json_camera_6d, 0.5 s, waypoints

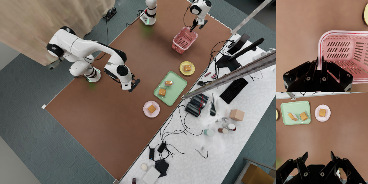R -83 -76 1053, 3 17 98, -64 76 -11, 89. L 652 -750 1454, -3 25 97, -64 74 -21, 16. Camera 1405, 0 -21 -98
{"right": {"position": [-0.083, -0.076, 1.053], "rotation": [0.769, 0.625, -0.136, -0.638, 0.761, -0.112], "gripper": 0.089}, "left": {"position": [0.652, -0.750, 1.454], "rotation": [0.769, 0.624, -0.138, -0.638, 0.739, -0.215], "gripper": 0.016}}

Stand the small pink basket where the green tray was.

{"right": {"position": [-0.083, -0.076, 1.053], "rotation": [0.768, 0.626, -0.137, -0.639, 0.761, -0.112], "gripper": 0.089}, "left": {"position": [0.650, -0.747, 1.456], "rotation": [0.764, 0.631, -0.136, -0.644, 0.733, -0.217], "gripper": 0.006}}
